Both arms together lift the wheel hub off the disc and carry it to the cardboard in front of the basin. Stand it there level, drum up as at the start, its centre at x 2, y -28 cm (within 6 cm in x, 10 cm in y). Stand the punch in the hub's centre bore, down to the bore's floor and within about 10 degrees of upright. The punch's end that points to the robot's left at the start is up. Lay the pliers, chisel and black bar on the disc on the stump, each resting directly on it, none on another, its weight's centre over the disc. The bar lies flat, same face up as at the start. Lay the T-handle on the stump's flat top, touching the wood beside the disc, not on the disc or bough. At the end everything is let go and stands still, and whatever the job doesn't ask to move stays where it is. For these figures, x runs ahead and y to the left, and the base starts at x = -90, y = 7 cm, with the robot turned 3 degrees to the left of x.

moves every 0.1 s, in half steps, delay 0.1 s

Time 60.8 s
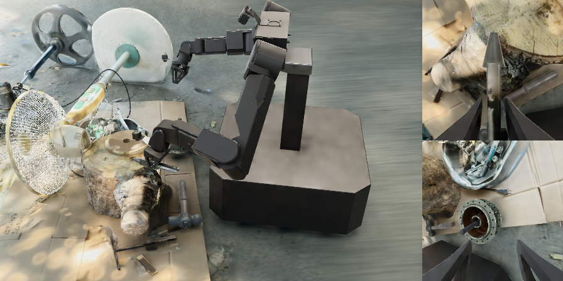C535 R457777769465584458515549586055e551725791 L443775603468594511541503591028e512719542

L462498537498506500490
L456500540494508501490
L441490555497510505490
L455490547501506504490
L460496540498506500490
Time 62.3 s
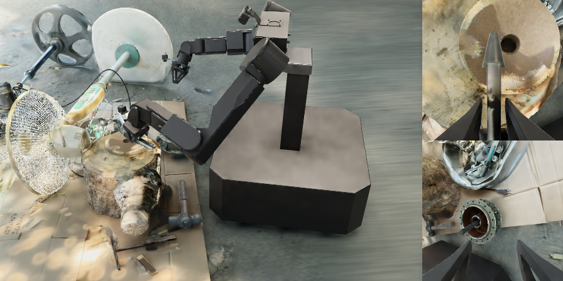C535 R457777769465584458515549586055e551725791 L422775641473594520564502577028e484726570

L453484543498506502490e453472543
L454492539496506503490
L457508542496508501490
L452512547494506501490
L461498542
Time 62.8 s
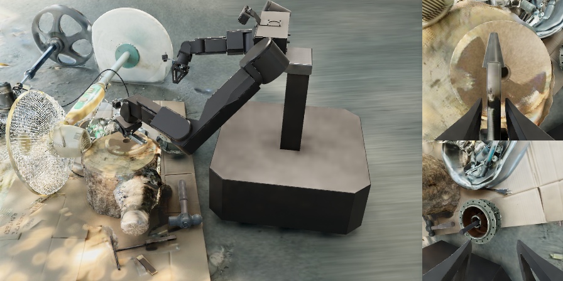C535 R457777769465584458515549586055e552725791 L415776653476594522570502571028e476723580

L467508522
L470520505
L474526501
L476518504496500501490
L482512511
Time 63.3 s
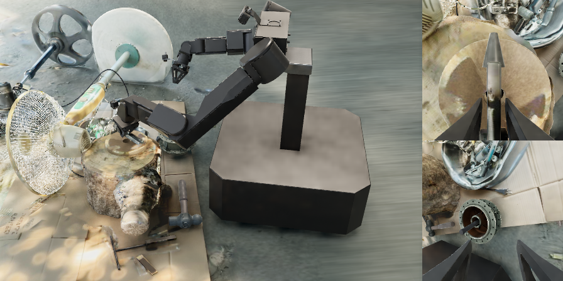C535 R457777769465584458515549586055e552725791 L411780660476594523571502570028e472724589

L481508506
L480506502
L480504500
L480504504
L480504504
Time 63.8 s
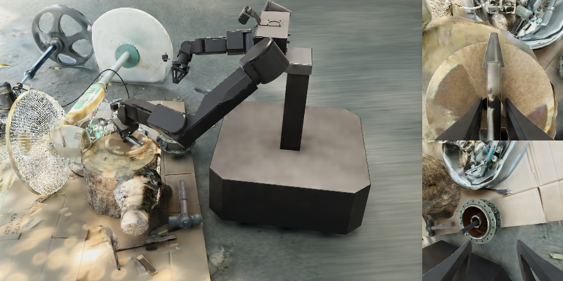C535 R457777769465584458515549586055e552725791 L410784662477594523572501570028e472725592

L482498501
L483494497495500505490
L483490495497500505490
L483490497
L483490495
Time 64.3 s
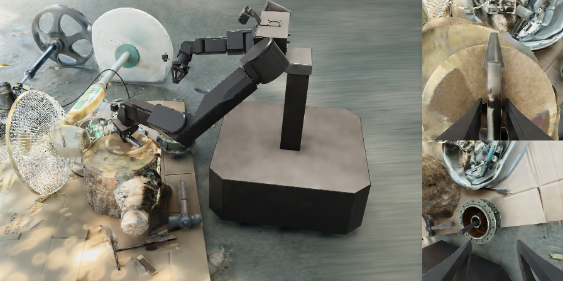C535 R457777769465584458515549586055e552725791 L410786663476594523572501569028e471725593

L483490495
L487490496
L492492499
L496498501
hold
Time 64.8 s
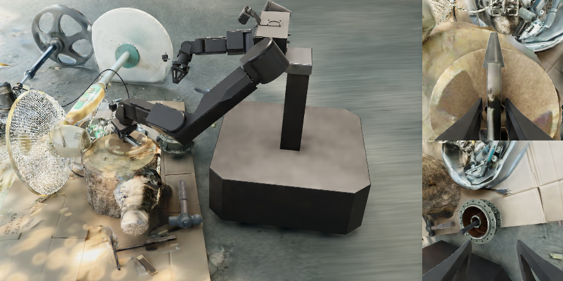C535 R457777769465584458515549586055e552725791 L408784662475594522572503569028e471724593

hold
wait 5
L500504500
L500508500
L500508500498498500514
L502506500498498498513
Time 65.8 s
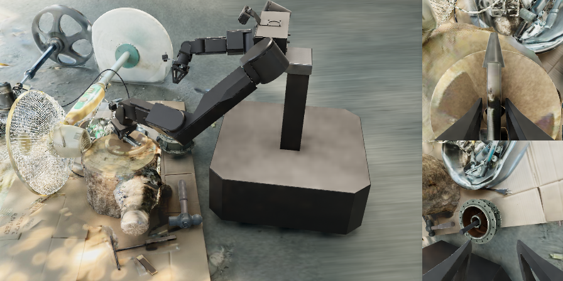C535 R457777769465584458515549586055e552725791 L408785663475594522572503569028e470724594

L504504501500500498512
L504506497
L507510495
L507510493
L507510493
L514466485
L522422478
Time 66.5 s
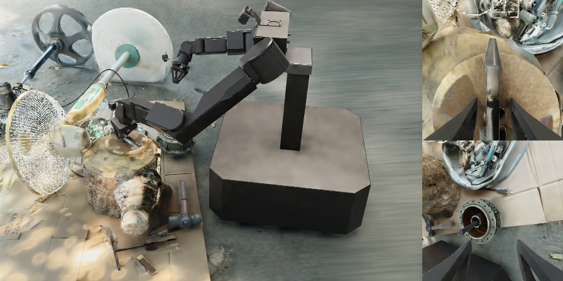C535 R457777769465584458515549586055e552725791 L408784663475595520572504570039e471723593

L531422468507494505495
L532444450508486511495
L547474443505486507500
L563506444505488503500
L561510446505486505500
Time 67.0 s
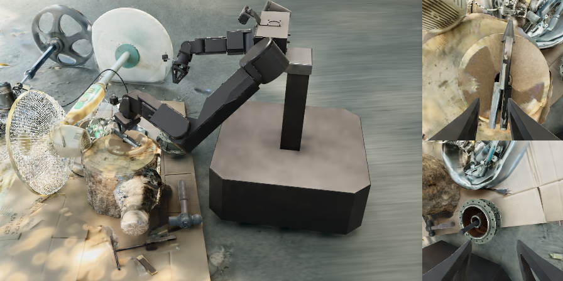C535 R457777769465584458515549586055e552725791 L414772652470593519563504578034e476723580

L554502441505484507500
L540500462505492505500
L540500460505490505500
L540500452505484505500
L554504439503484506500e554502441
